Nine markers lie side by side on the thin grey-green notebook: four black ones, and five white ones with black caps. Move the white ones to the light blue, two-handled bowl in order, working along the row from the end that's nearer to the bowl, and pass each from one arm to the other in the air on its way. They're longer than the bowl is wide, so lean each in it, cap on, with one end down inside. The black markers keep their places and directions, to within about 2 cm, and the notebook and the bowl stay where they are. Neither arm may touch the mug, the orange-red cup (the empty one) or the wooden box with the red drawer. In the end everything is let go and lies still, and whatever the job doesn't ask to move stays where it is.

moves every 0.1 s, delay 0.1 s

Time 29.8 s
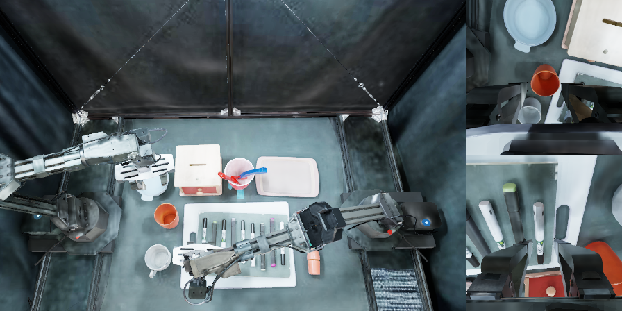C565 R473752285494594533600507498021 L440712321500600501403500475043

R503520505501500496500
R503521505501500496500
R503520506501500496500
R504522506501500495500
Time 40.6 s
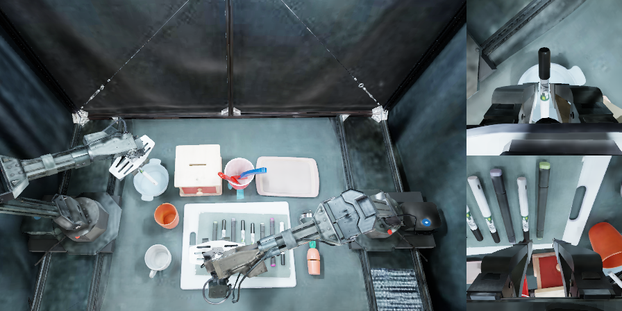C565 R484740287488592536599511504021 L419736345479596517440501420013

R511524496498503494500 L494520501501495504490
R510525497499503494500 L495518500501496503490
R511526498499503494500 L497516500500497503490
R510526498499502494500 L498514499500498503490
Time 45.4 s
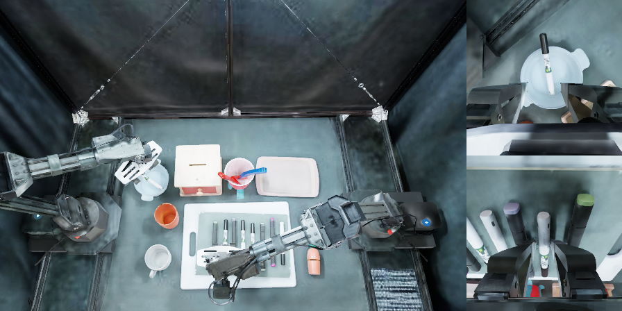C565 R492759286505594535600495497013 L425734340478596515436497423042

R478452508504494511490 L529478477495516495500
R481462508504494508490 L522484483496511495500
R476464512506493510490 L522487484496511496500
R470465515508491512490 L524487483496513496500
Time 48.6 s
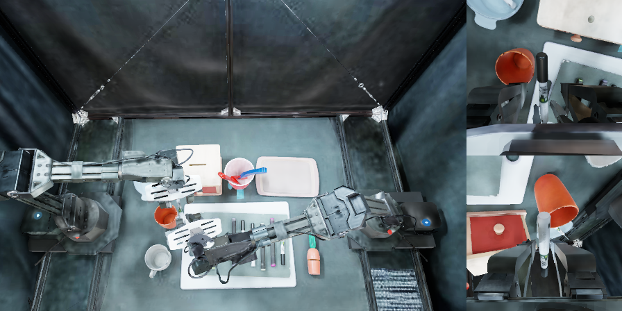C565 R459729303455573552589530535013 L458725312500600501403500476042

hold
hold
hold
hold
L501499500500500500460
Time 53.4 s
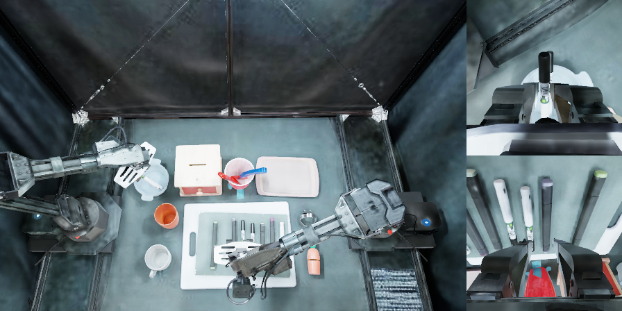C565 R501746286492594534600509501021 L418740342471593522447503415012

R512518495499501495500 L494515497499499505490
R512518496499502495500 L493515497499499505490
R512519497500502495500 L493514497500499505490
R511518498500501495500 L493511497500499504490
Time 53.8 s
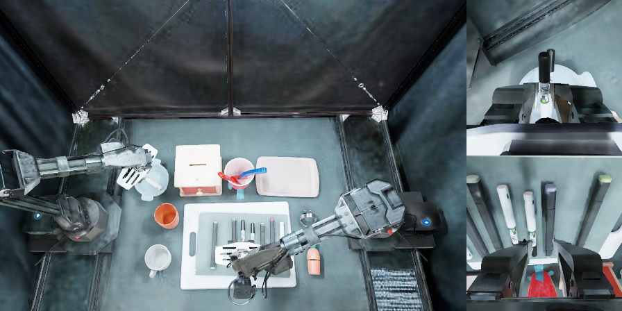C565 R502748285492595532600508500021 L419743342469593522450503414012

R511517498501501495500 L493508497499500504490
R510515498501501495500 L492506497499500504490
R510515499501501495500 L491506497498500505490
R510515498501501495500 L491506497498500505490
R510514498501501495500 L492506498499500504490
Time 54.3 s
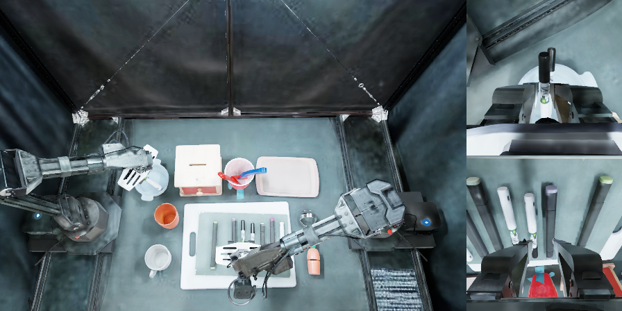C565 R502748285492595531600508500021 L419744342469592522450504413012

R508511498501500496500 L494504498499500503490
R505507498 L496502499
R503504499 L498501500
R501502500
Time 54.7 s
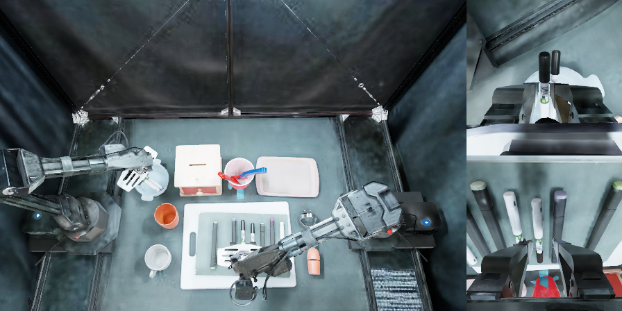C565 R504752285496595532600504499021 L417745342466592521450501413012

hold
hold
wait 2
R501503500 L500500500500500500515
R501505501500500499500 L500500500500501500515
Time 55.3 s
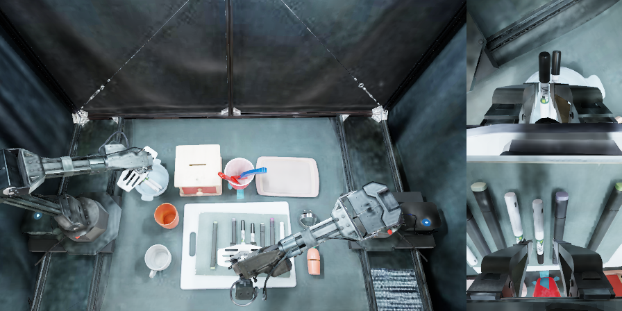C565 R505752285497595532600504499021 L417746342466592521450501413013

R502508501501500498500 L499500500500501500512
R502508501
R501508501500500498500
R501508501501500498500
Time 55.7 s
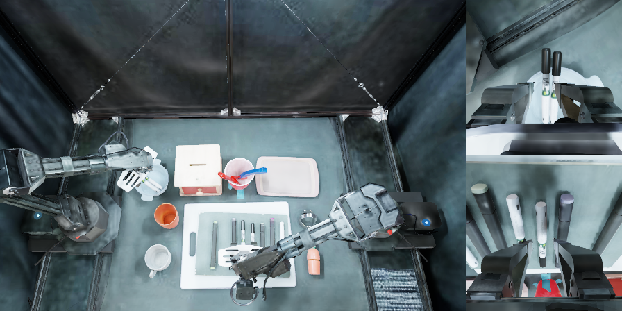C565 R506754285498594533600502499021 L417746341465591521450501414025

R501508501501500497500
R500507501
R499506500500500499500
R499506500500500499500
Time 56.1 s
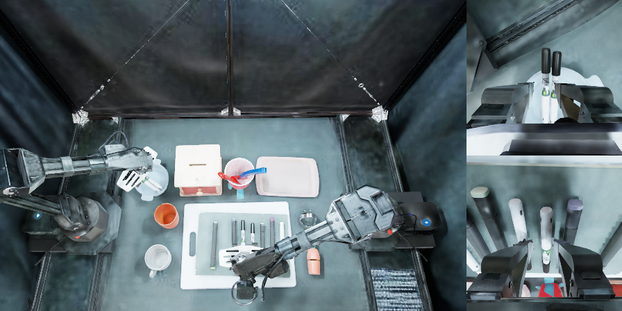C565 R507758286502594534600498499021 L417746342465591521450501414025

R499506500500500498500
R499505501
R500500500 L500500500
L500500500
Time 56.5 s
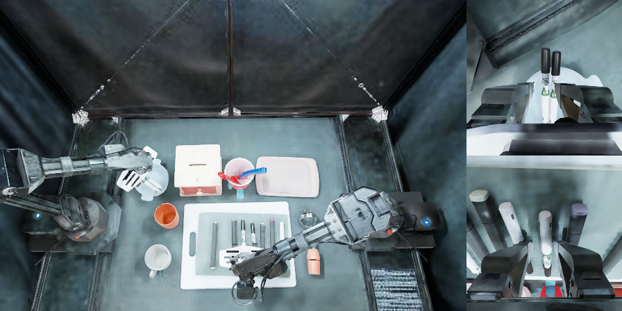C565 R508760286504594535600496499021 L417746342466592521449501414025

hold
hold
R500500500500500500480 L503494499
R500500500500500500480 L505489498
R500501500500500500488 L509479496499503499500
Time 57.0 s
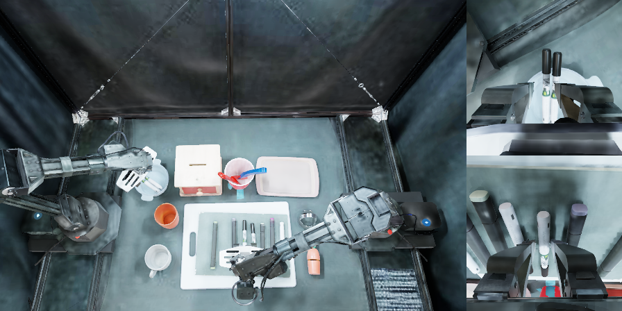C565 R508760286504594535600496499013 L416745341465591521450501413025

R500501500500500500488 L513472494498506497500
R499499500500500500488 L518470490496509496517
R499496500 L522470488495511495517
R495482498498500505490 L526473486494513495509
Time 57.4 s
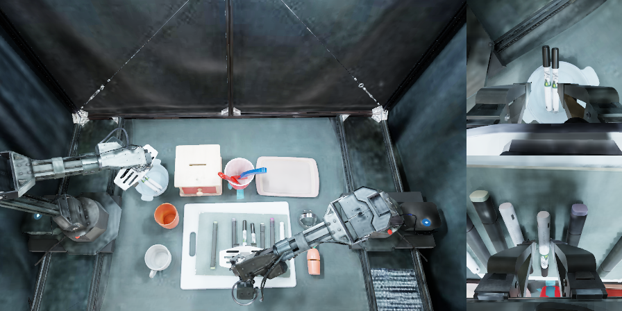C565 R508760286504594535600496499013 L419738339467592520445499417032

R491468497497500508490 L528476484494514494500
R482459502499498509490 L529479483494514494500
R475457507502497509490 L530481482494514494500
R477467508503497507490 L522486487496510495500
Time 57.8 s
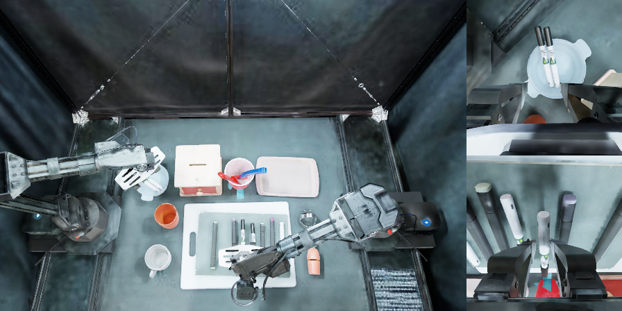C565 R505753285499594534600501501013 L428730334476596518430496429042

R472470510504496508490 L521489488496509496500
R465471515505495509490 L523489487496510495500
R465473516506496509490 L523490487496509495500
R464478518507496509490 L524491486495510496500
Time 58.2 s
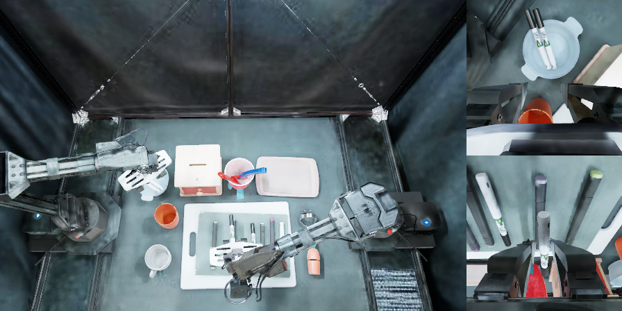C565 R498746287491593537600507507013 L433726330482597516423496437042

R461480519508495510490 L526492485495511496500
R463482516507494509490 L524492486496510496500
R461483518507494509490 L524492486495510496500
R459483519508494510490 L526493485495511495500
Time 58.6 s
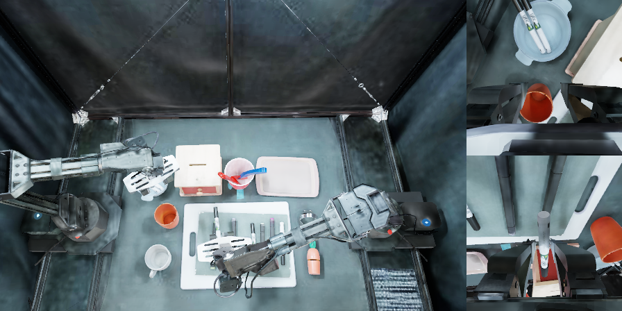C565 R485740292480588544598515515013 L440724325488599512415496448042

R462484517507495510490 L525493486495510496500
R461484518507494510490 L526493485495510495500
R459483519508493510490 L526493484495511495500
R463484517507494510490 L524494485496510495500
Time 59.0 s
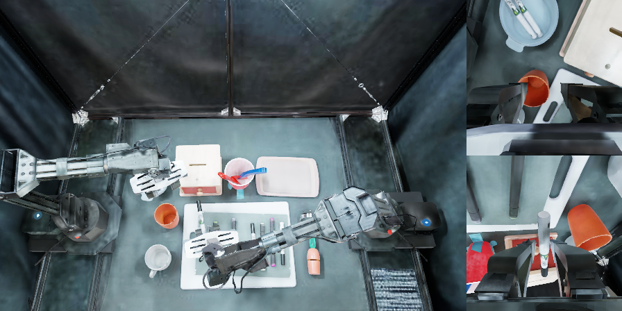C565 R473738297468582548594522525013 L447722320493600507409497460042

R467484517506496509490 L524495485496510496500
R470485514505496508490 L524495486496509496500
R473486513505496508490 L522495487496508496500
R479486511504497507490 L519495489496506496500
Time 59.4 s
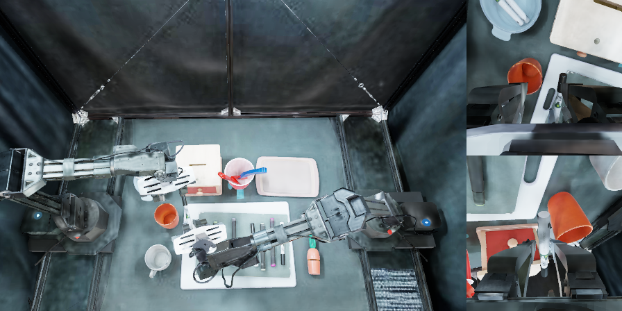C565 R463736301460576551591527532013 L453721316497600503404498471042

R487484508502499505490 L514499491498504497500
R493480505501500504490 L510503493499502498500
R496480505 L508504493
R497478505501500503490 L506506494
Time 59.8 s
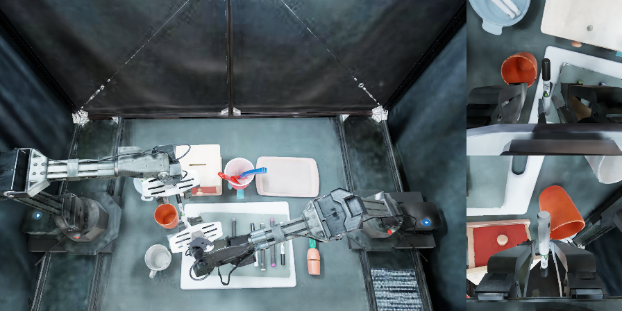C565 R460735302457574552589528535013 L456722314499600501403500475042

R497476504500501503490 L505507495
R497473504500501504490 L503508494
R497473504500501505490 L503507495
R496475504500500505490 L502505495
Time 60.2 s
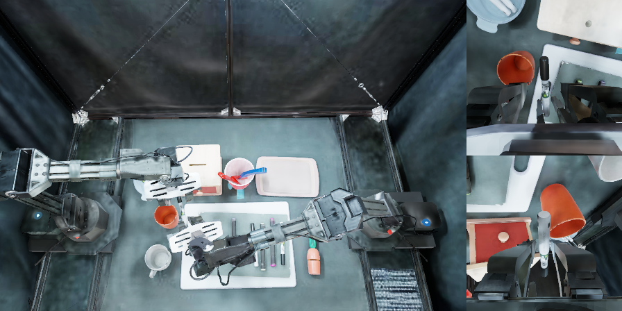C565 R460734302458574552590526535013 L457723313500600501403501476042

R496475504500500505490 L502504496
R496476504500500505490 L502502497
R496477504500501505490 L502502497
R496478504500501505490 L501501497
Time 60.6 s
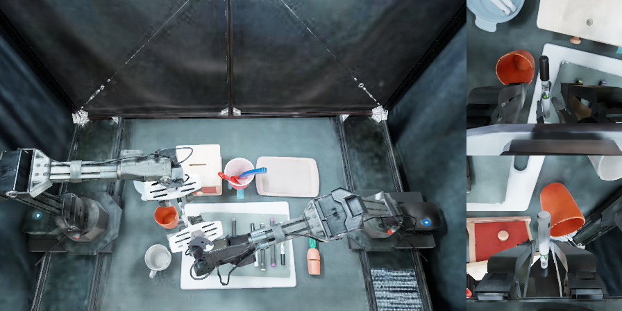C565 R460734302457574552590526536013 L457724313500600501403501476042

R496478504500501505490 L502501497
R496481504500501504490 L502501498
R498489503
R499495501
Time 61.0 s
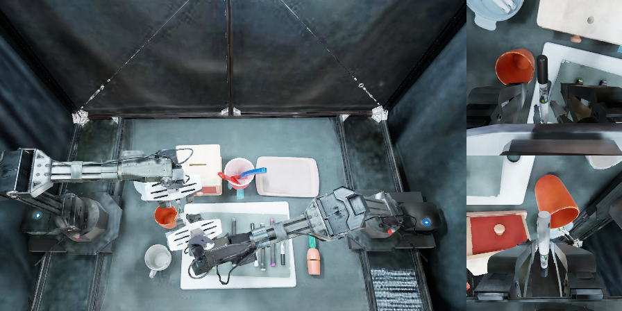C565 R459729303455572552589529535013 L458725312500600501403500476042

hold
hold
hold
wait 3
L501499500500500499460
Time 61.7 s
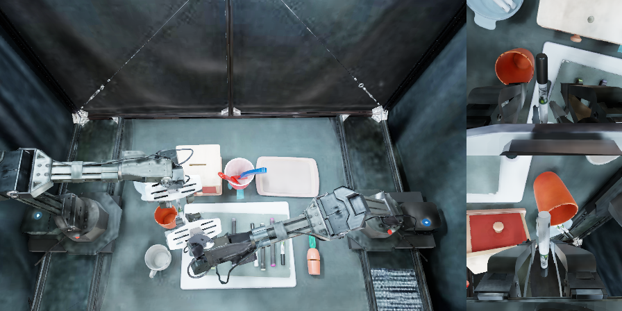C565 R459728303455572553589530535013 L458725312500600501403500476042

L500499501500500500460
L500499500500500500472
L501499500500500499488
L501499500500500499488
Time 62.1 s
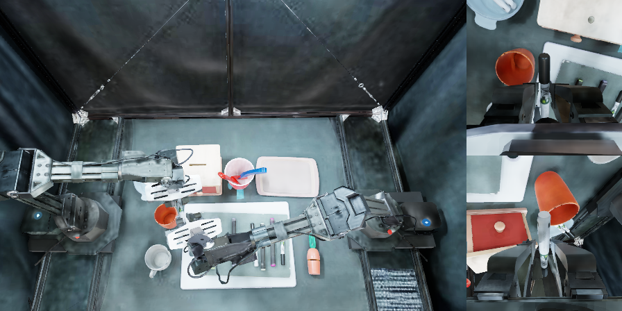C565 R460728303456572553589530534013 L457725312500600501403500475012

L501499500500500499488
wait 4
R500500499500499500518
R500499499499499500518
R501498498500499500514 L500499501
R504498499 L498499502
R509493494 L496497506
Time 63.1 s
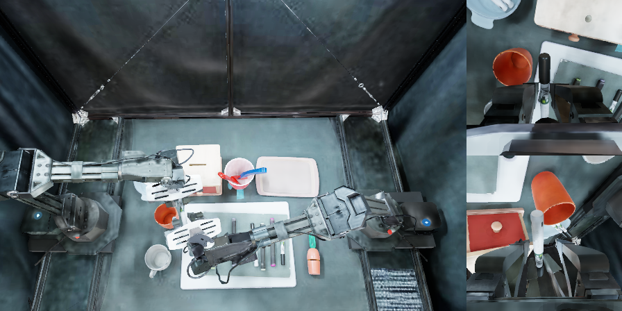C565 R459727303454572552588531535029 L458725312501600501403501475012

R513487490 L495495512
R522493481498502497500 L489494523502497502490
R530503475496503495500 L482494533503493503490
R536513476494505493491 L475496537505490504490
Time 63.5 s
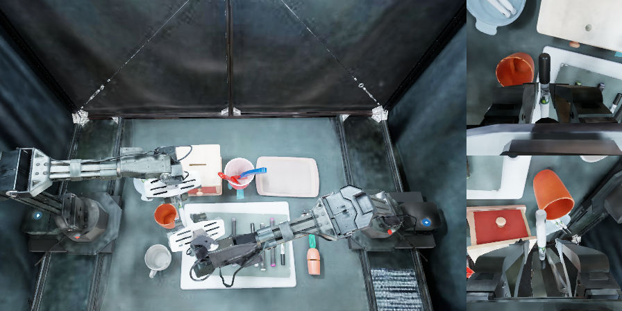C565 R463723300455573552589531534029 L456724316500600502403501474012

R538517479494506493491 L470498536506488505490
R539520483494507492494 L466500533506486506490
R540522485493507491500 L463502531506485506490
R541522486493507491500 L462502531507484506490
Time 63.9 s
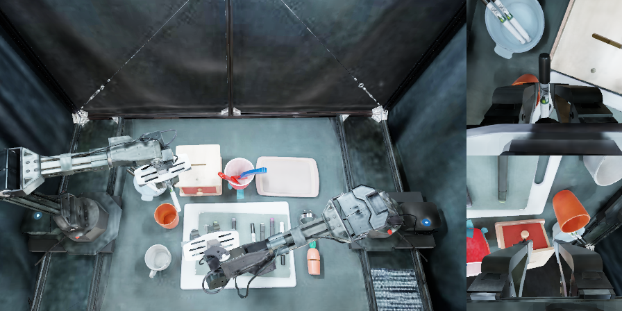C565 R473726294462578549592528527021 L449722326497600507407500462012

R542523487493507491500 L462502530507484507490
R542523486493507491500 L462505529507484507490
R542524486493506491500 L461507529507483508490
R542525487493506491500 L462511528508482508490
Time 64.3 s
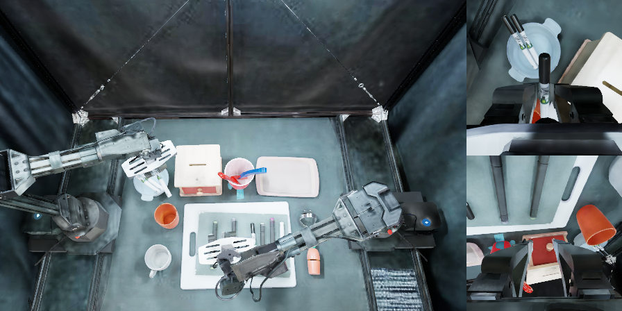C565 R487732290473586544596521517021 L436723337488598515418499443012

R542526487493507490500 L462516527508482508490
R540527488493507491500 L467524523508482508490
R539527488493507491500 L472529519508483508490
R529521492496504493500 L480523512505489507490
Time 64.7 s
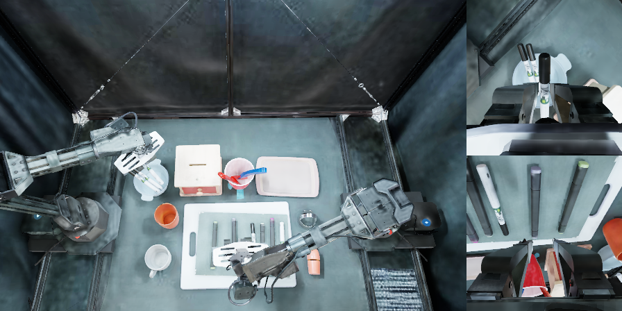C565 R499739286484591538599515508021 L426728346478595520432500426012

R525521492496503493500 L486524507503492506490
R524522494497504494500 L489526504502493505490
R523522494497504494500 L490527503502493505490
R521519494497503494500 L490522502501494505490
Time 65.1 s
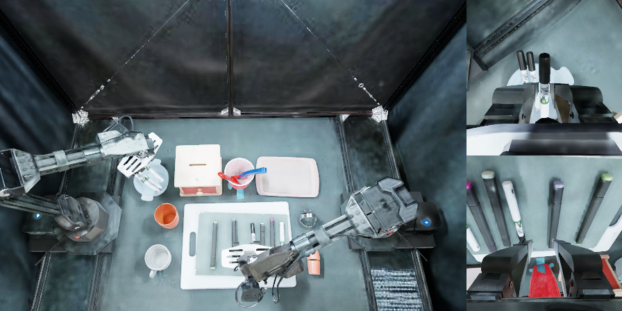C565 R506743284489593534599510503021 L423735348473594523441502420012

R517518495498502495500 L491519501501496505490
R514518496499502495500 L492517500500497505490
R513517497500502496500 L493515499500497505490
R512517497500501496500 L493514498500498504490
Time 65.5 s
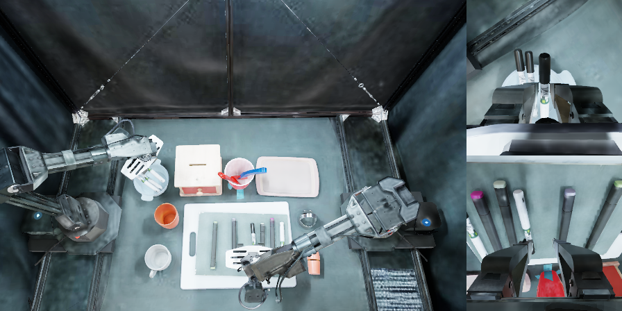C565 R509746283492594532600509501021 L423740349470593523445503417012

R513519498500501495500 L493513498500498504490
R513518498500501495500 L494513498500498504490
R512518498500502495500 L494512498500499504490
R512517498500502495500 L494509498499500504490
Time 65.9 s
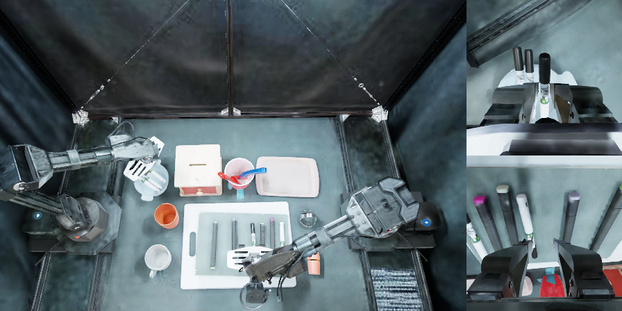C565 R510748283492595531600508500021 L423743349469592523447503415012

R511515499500501495500 L493507497499500504490
R510515499501501495500 L493505498499500504490
R510514500501501495500 L493504498499500504490
R510514500501501495500 L493504498499500504490
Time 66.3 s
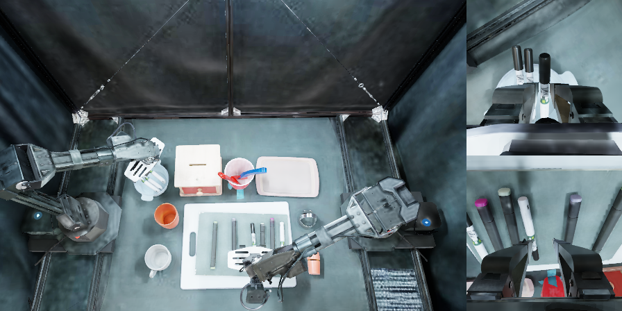C565 R510749282492595530600508499021 L423744349469592523448503415012

R509513500501501495500 L494504498499500503490
R508510500501500496500 L494503498
R506507500 L496502498
R503504500 L498501499
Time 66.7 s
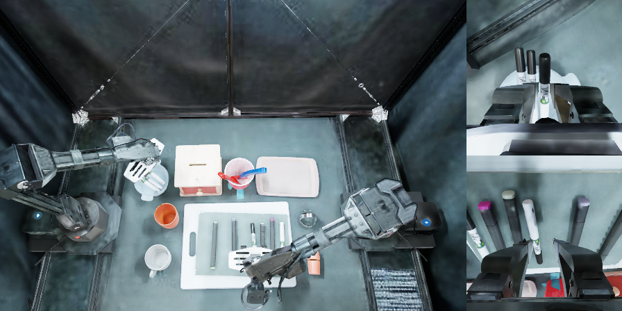C565 R512752282496595531600505499021 L422745349467592522448502415012

hold
hold
hold
hold
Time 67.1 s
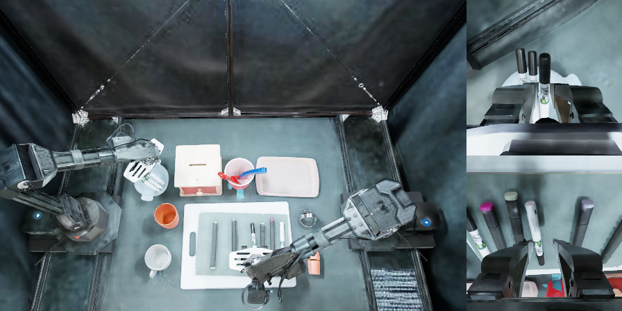C565 R513752282497595531600504499021 L421745349466591522448501415012

R501502500501500499500 L500500500500500500515
R502505501501499498500 L500500500500500500515
R502507501501499497500 L500500500500500500512
R502508501501498497500
R502508501501498497500
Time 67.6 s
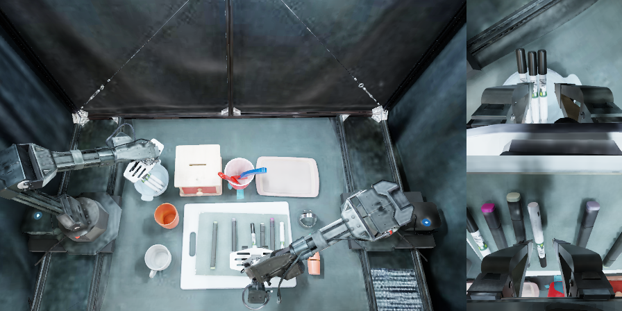C565 R514754282499595532600502499021 L421745349466591522448501415025

R501507501501498497500
R501508501501498497500
R501507501501498497500
R501507500500498498500
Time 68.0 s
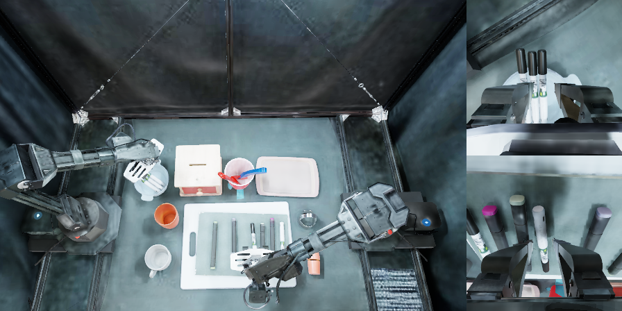C565 R515757283502594534600497501021 L421745349466591522448501415025

R500506500500498498500
R501507501501498497500
R501508501501498497500
R500505500
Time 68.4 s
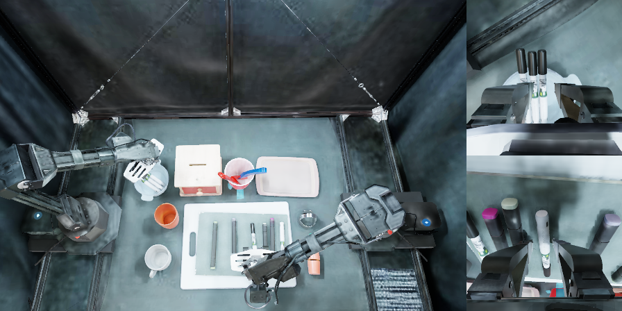C565 R516759283505594535600494502021 L421745349466591522448501415025

R500500500500500500500
R500500500
hold
hold
R500500500500500500480 L502495499
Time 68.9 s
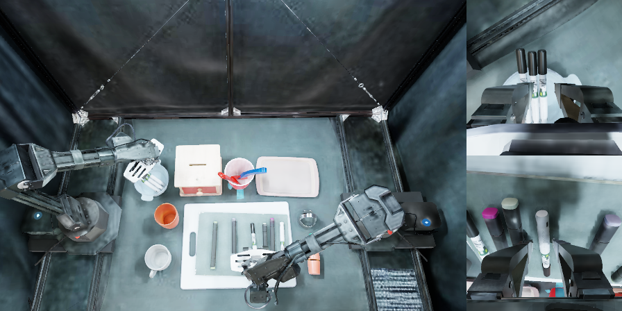C565 R516759283505594535600494503021 L421745349466591522448501415025

R500501500500500500480 L504489498
R501500500500500500488 L508479495499503499500
R501500500500500500488 L513470494498506497500
R500499500500500500488 L517468490497509495517
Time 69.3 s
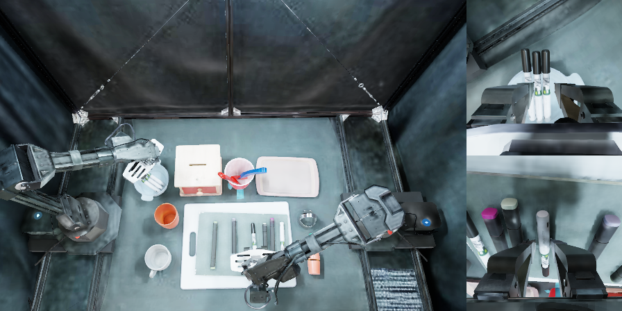C565 R516760283504594535600494503013 L421743347464591521447499415025

R499496500 L519469487496511494517
R496483498498500504490 L523472483495513494509
R492469497497500508490 L525474481494514494500
R481461501498498509490 L525477481495513493500
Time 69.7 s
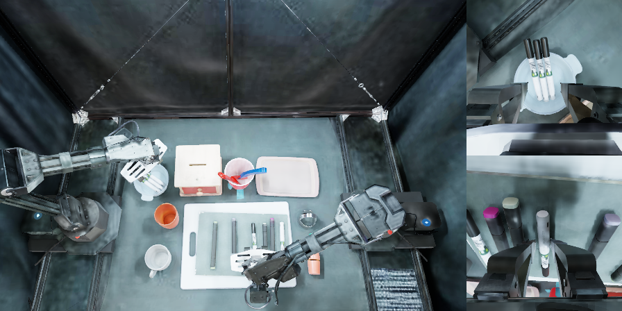C565 R516759283505594535600494502013 L426734343471594520437497422042

R473461507501497508490 L524480482495512493500
R472467509503497507490 L520485486496510494500
R466470513504497508490 L520486487496509495500
R461473516505496509490 L520487486496510495500
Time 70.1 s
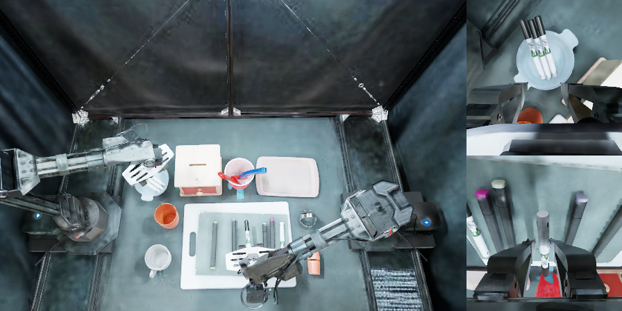C565 R510749283497594535600501505013 L433729336478596517426495433042

R458475517505495509490 L521487486496510495500
R457479519506495509490 L521488485496511495500
R456482520507495509490 L521490485496510495500
R456483519507494509490 L521491484496510495500
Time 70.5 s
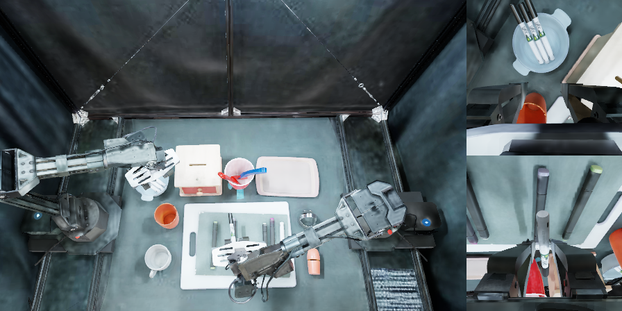C565 R498743288487591540599509512013 L438726331484598514419495442042

R455483520507494509490 L522491484496510495500
R455484519507494509490 L523492484495511494500
R455484520507495510490 L522492484495511495500
R455483520507495510490 L523492484496510495500
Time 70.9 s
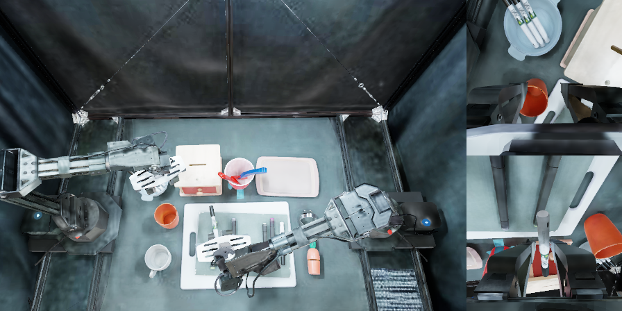C565 R483739293475585546596517521013 L445724324490599510411495454042

R454483520507494510490 L523491484496510494500
R456484520507494510490 L523492484495510494500
R469486515505496508490 L517493490497507496500
R472486513504497507490 L517494489497507496500
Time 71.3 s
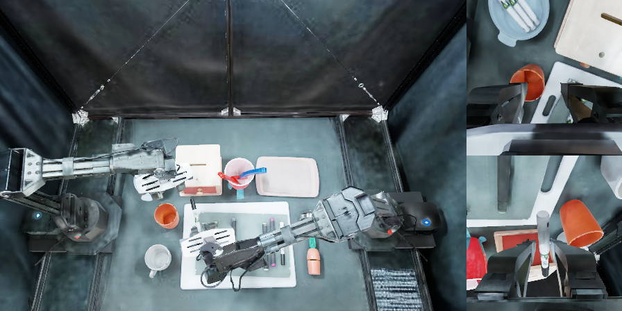C565 R470737298464579550593524529013 L451722319494600505407497464042

R473486512504497507490 L517493489497508495500
R472486513505497507490 L518494487497508495500
R475485513504497507490 L517493489497507495500
R483487511503498505490 L513494493498505496500
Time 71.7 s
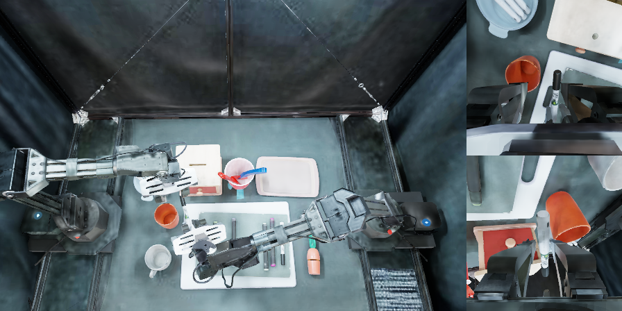C565 R462736301459575551590527533013 L454722315497600502404498472042

R489483507501499504490 L509498496499502497500
R494480506501500503490 L508502497
R495479506501500503490 L507503496
R496478506500500503490 L505505496
